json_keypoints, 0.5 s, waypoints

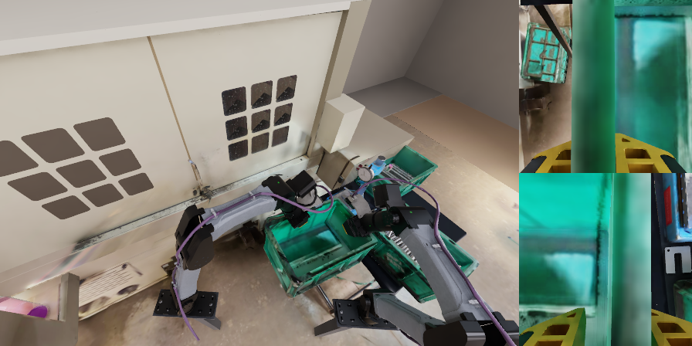R 240 -257 190, 37 26 -89, 48 -87 -6, 31. L 252 -79 190, 13 -42 -90, -89 -45 8, 8. Camera -123 56 858, 66 3 -75, 5 -100 1
{"right": {"points": [194.9, -288.7, 297.1, 227.3, -234.5, 191.9, 252.0, -279.3, 188.9]}, "left": {"points": [236.6, -28.8, 297.9, 239.8, -85.0, 191.0, 264.6, -72.3, 188.8]}}

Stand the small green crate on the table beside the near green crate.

{"right": {"points": [199.3, -289.6, 301.6, 241.1, -252.8, 194.9, 250.1, -270.7, 194.1]}, "left": {"points": [236.8, -30.0, 298.3, 243.3, -87.0, 192.4, 261.1, -78.1, 190.6]}}
